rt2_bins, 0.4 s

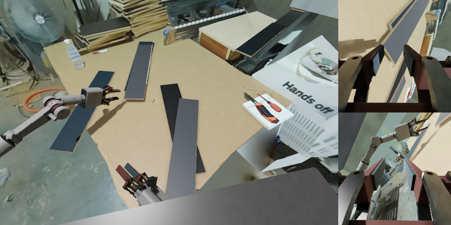R 332 98 145, 80 60 2, 38 -48 -79, 35. L 762 139 89, 57 -60 -55, 38 -40 83, 36. Base. Head -12 52. Camera 113 -11 696, 61 -13 -78, -20 -98 0

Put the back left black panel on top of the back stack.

0 104 144 134 169 137 145 137 128 128 128 128 128 128 138 128 128 128 128 128
